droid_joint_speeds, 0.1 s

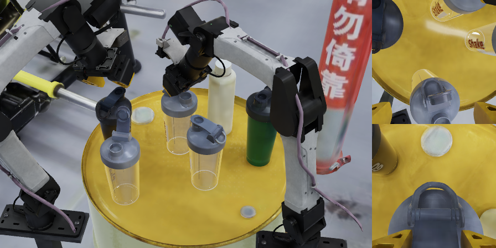R joints 46 104 101 -58 -2 -4, 304 19 212, 30 38 -88, 78 -63 -1, 34. L joints -38 75 100 -92 5 -26, 181 148 310, 24 -30 -92, -25 -94 24, 59. Camera -702 -127 1043, 72 9 -69, 12 -99 0

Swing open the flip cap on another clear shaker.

[0.02, 0.48, 0.85, -0.77, 0.05, 0.00, 0.77, 0.00, 0.00, 0.00, 0.00, 0.00, 0.00, 0.37]
